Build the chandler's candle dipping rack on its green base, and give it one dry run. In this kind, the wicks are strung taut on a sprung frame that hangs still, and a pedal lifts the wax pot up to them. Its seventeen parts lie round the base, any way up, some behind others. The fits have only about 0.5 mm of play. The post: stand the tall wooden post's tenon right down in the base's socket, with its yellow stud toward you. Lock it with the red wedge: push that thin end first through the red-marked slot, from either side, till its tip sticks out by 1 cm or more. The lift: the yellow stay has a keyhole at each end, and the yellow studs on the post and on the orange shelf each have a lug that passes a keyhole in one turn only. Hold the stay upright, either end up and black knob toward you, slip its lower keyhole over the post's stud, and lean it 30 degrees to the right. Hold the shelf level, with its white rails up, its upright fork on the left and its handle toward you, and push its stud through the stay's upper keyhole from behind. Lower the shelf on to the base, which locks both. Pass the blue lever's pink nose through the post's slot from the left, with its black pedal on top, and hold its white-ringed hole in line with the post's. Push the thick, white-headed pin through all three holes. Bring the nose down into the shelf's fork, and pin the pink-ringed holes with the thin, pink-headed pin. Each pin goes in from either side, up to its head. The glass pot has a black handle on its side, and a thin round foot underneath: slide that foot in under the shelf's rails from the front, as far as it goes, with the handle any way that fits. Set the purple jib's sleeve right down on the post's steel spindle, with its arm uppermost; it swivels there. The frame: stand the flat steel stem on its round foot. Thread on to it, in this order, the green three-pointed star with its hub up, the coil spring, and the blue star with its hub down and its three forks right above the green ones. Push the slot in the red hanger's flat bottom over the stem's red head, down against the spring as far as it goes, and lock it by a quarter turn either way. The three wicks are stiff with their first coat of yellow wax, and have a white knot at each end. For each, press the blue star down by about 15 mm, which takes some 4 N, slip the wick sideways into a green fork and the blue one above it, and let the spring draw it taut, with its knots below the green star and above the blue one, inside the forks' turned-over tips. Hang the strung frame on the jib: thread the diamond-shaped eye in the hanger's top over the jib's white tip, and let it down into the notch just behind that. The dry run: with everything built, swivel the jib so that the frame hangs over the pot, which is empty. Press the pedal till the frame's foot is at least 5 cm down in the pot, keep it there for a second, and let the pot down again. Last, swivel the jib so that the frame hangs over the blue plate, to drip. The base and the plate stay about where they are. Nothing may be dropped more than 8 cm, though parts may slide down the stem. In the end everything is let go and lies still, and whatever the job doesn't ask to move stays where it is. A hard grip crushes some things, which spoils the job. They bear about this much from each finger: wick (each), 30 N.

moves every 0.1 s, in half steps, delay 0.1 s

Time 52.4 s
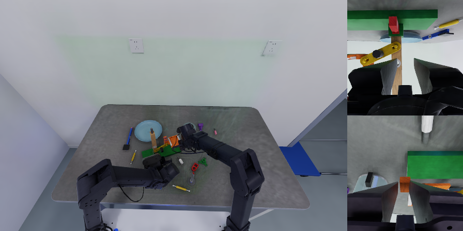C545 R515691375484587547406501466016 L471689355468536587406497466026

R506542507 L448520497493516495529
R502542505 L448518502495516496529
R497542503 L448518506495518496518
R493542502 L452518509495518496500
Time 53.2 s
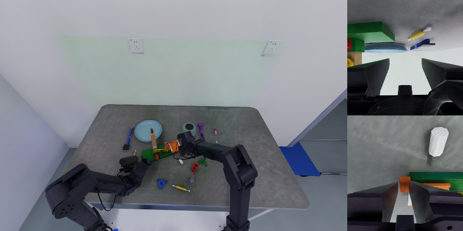C545 R515706375484587547406501466016 L445698356479543588402497478054

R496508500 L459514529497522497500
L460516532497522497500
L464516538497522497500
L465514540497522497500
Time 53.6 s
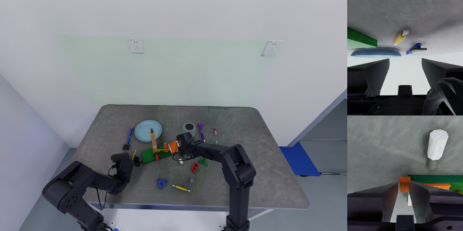C545 R514708375484587547406501465016 L433701362486547587401497485054

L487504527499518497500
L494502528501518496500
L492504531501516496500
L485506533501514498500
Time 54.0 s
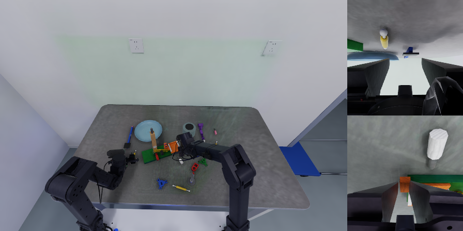C545 R514708375484586548406501466016 L427704367492549587400497492054

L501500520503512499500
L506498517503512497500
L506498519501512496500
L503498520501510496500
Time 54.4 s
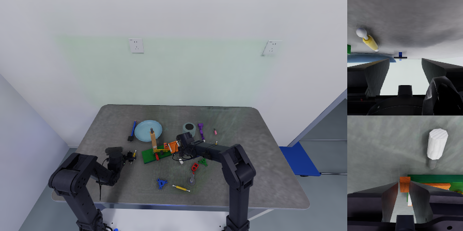C545 R514708375484586548406501466016 L424705371494549587400497495054

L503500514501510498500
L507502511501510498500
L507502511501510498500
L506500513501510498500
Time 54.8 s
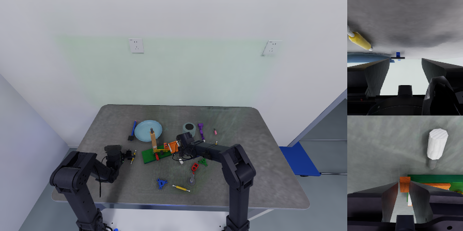C545 R514708375484586548406501466016 L422706374496550587400498496054

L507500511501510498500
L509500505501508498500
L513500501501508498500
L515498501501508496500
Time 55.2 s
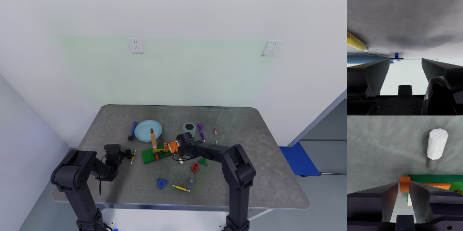C545 R514708375484586548406501466016 L421706376496550587400497497054

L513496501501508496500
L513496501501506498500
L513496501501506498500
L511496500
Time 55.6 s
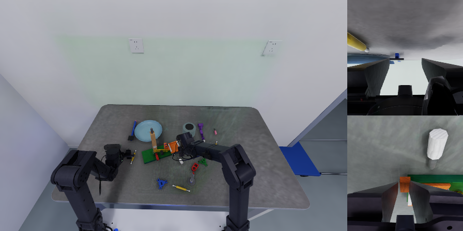C545 R514708375484586548406501466016 L421706376497550586400498498054

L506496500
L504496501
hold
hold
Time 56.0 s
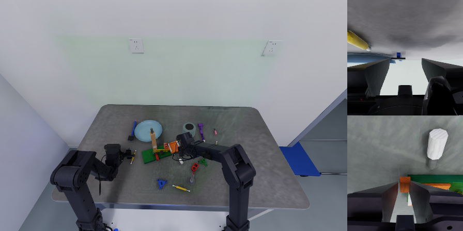C545 R514708375484586548406501466016 L421706376499550587400499500054

hold
R500500500500500500514 L505500526
R500498500500500500512 L510500553
R500498500500500500510 L511504566
L509512561
R503494499 L507512560498498499500
